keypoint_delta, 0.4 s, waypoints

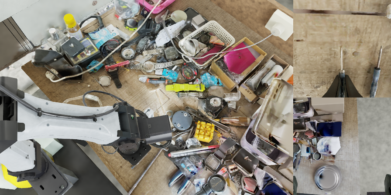R 300 446 -129, 31 89 33, 71 2 -71, 98. L -49 742 144, 0 100 0, 72 0 -70, 6. Camera 759, 0 92 38, 100 0 0

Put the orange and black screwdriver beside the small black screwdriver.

R500500500 L501498500509500490488499510
